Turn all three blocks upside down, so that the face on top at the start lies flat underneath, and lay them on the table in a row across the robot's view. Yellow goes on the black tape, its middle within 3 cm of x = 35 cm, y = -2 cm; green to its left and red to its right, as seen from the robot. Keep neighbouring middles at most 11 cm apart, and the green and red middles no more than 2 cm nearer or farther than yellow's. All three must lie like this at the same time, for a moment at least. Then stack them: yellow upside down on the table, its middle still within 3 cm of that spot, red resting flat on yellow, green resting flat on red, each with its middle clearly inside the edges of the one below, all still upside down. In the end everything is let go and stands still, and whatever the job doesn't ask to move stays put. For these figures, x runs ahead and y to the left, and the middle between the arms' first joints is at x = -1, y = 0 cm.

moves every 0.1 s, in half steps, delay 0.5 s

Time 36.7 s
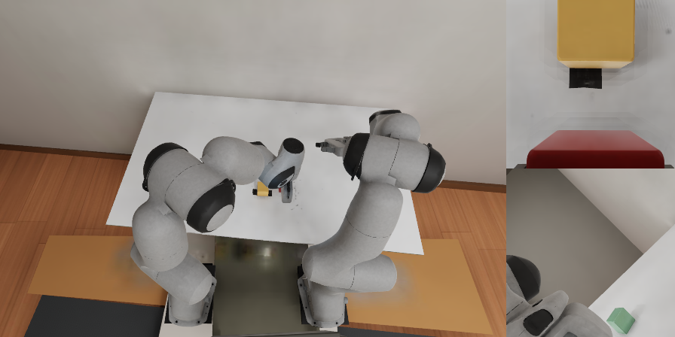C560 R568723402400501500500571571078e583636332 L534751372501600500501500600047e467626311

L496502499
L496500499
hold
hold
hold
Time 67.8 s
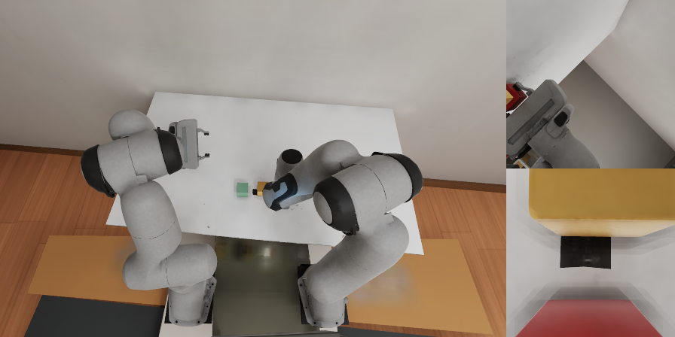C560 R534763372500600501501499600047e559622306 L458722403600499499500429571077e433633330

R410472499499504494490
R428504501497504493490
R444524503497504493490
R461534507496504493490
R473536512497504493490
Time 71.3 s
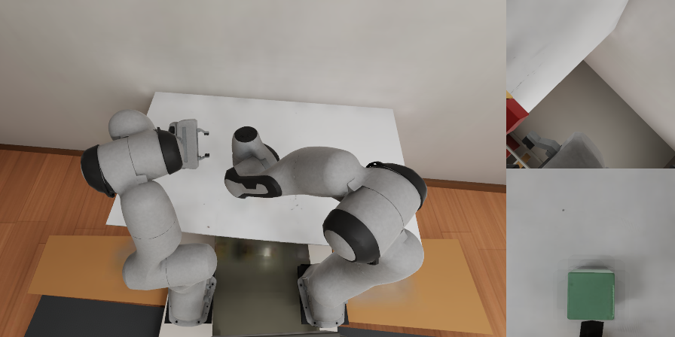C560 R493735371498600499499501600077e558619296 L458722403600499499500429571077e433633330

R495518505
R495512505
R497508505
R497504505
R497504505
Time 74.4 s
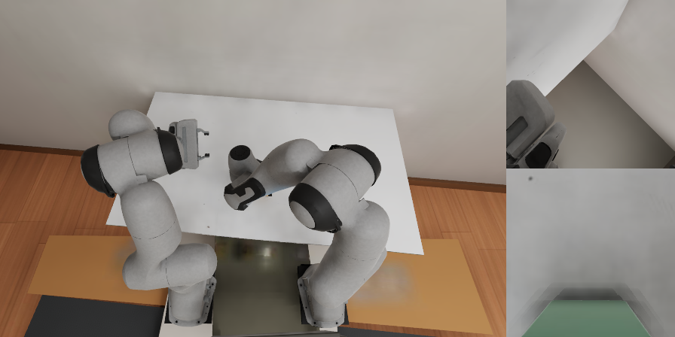C560 R491762372501600500500500600077e544627313 L458722403600499499500429571077e433633330

R503498503500500500460
R506468501
R508438502
R516404502
R525374498
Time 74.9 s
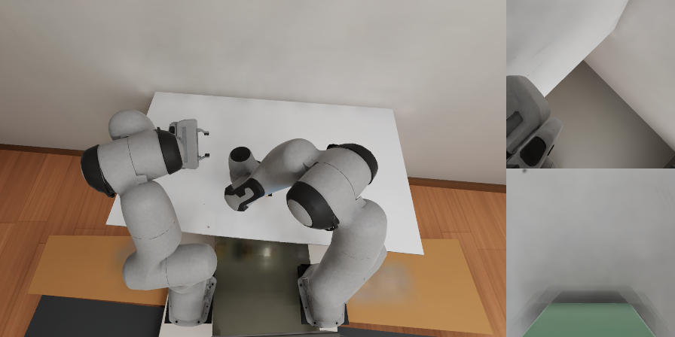C560 R491763372501600500500500600047e544628313 L458722403600499499500429571077e433633330

R543358494
R556356489
R577370485
R597390482
R610428479
R612460477
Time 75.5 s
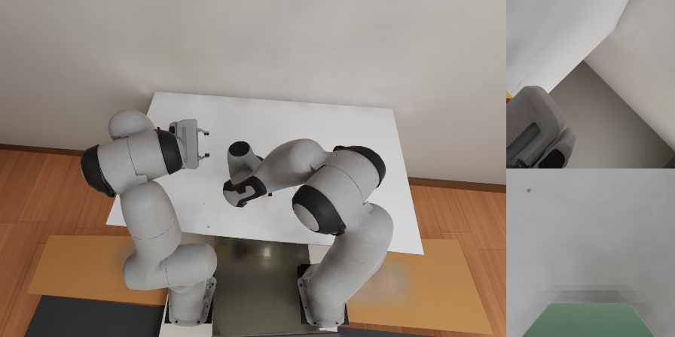C560 R491753374502600500501500600047e548625308 L458722403600499499500429571077e433633330

R596490475
R578510475497496503490
R553516477
R535516482
R525510483
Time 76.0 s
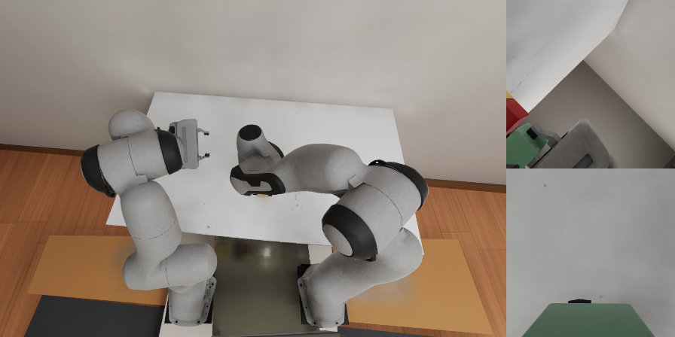C560 R504735375502600501502499600047e559619296 L458722403600499499500429571077e433633330

R520506486
R517502490
R516502492
R516500493499496504532
R516498493499496504532
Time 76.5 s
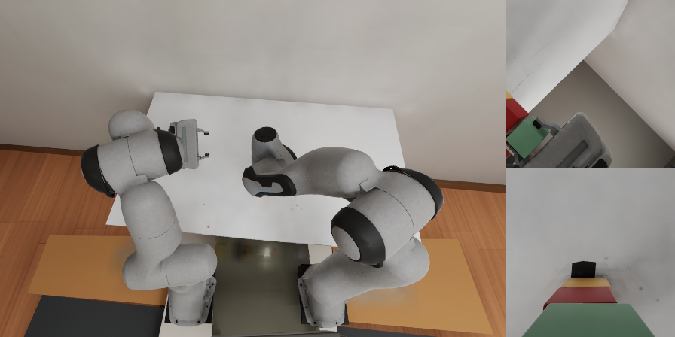C560 R512739373502600500503500600047e563618293 L458722403600499499500429571077e433633330

R516498493499496504531
R514498493499496504510
R514498493
R514498493
R514498493
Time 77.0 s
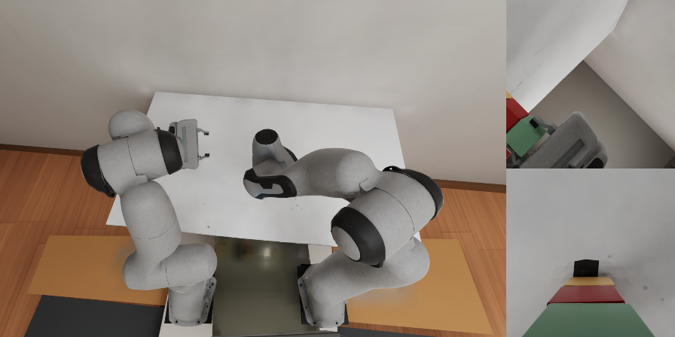C560 R513739373502600500503500600067e563618293 L458722403600499499500429571077e433633330

R514498493
R512498493
R506460491
R500422492
R494386490
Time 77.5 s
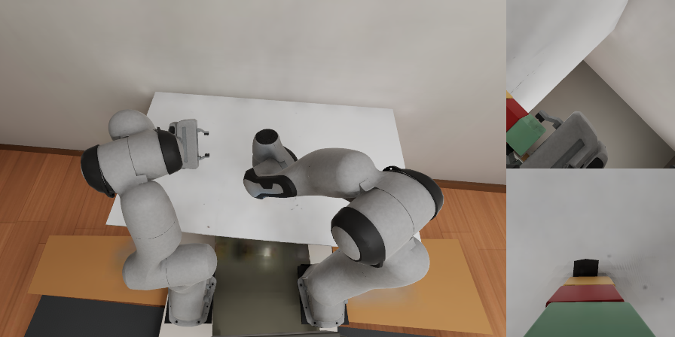C560 R513740373502600500502500600076e563618293 L458722403600499499500429571077e433633330

R493364488
R492374490
R491394488
R493434488
R492466490
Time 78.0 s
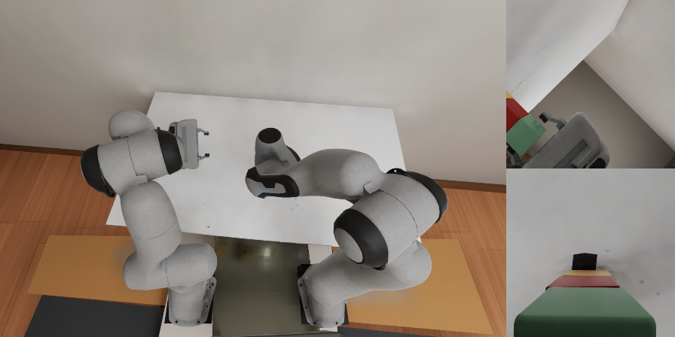C560 R515735373501600501501499600076e566618289 L458722403600499499500429571077e433633330

R494488492
R493496494494502499500
R493496494494502499500
R493496494494502499500
R493496494494502499500
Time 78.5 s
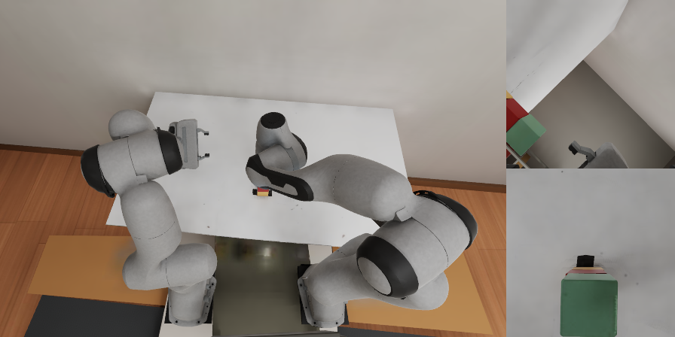C560 R514717373500600502500498600076e572618279 L458722403600499499500429571077e433633330

R493496494494502499500
R492494498
R494494501
R495496503
R497500503
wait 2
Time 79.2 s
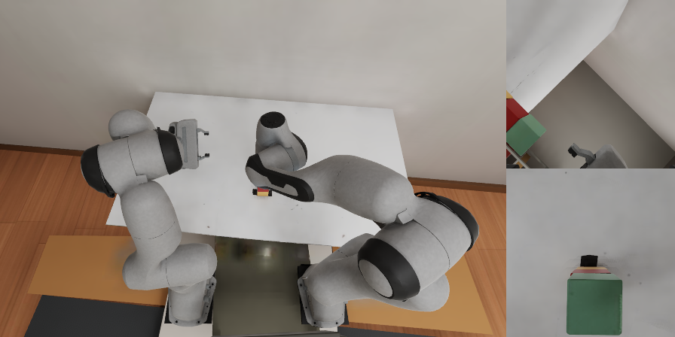C560 R514717372500600501501499600076e572618279 L458722403600499499500429571077e433633330

hold
hold
hold
hold
hold
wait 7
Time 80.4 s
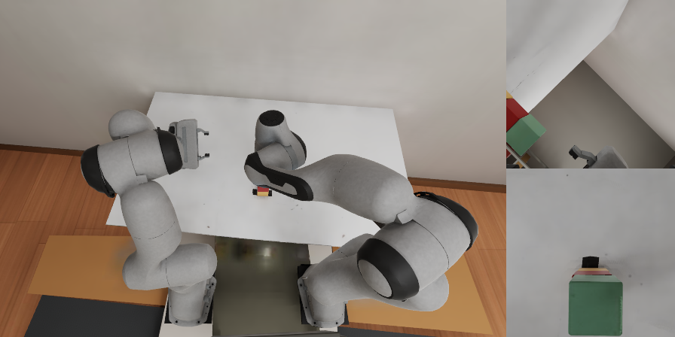C560 R513716372500600500501500600076e572618279 L458722403600499499500429571077e433633330

hold
hold
hold
hold
hold
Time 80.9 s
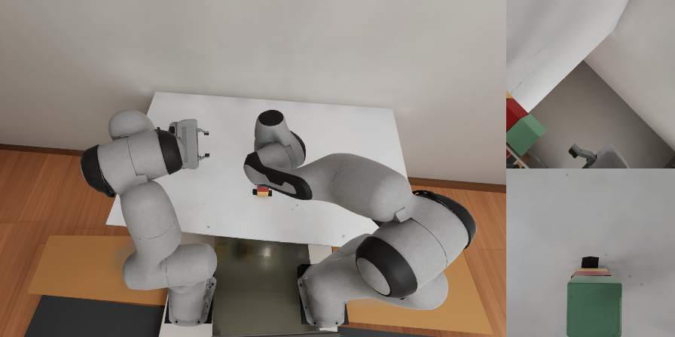C560 R513717372501600500501500600076e571618279 L458722403600499499500429571077e433633330

hold
hold
hold
hold
hold
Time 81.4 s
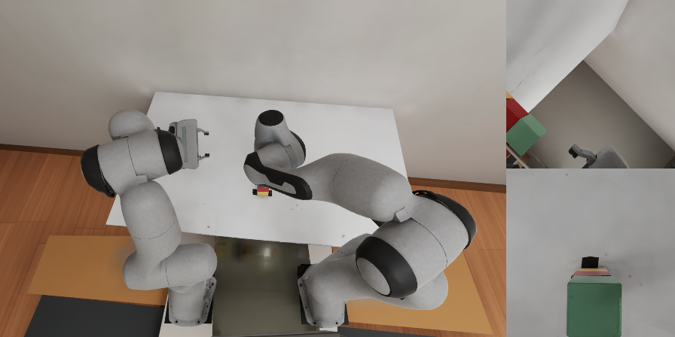C560 R513717372501600500501500600076e571618279 L458722403600499499500429571077e433633330

hold
hold
hold
hold
hold
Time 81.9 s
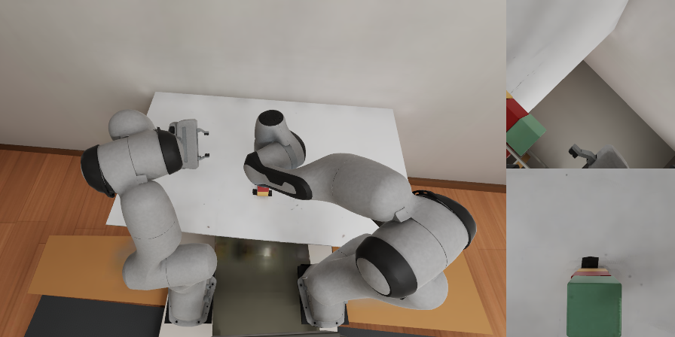C560 R513717372501600500501500600076e571618279 L458722403600499499500429571077e433633330

done
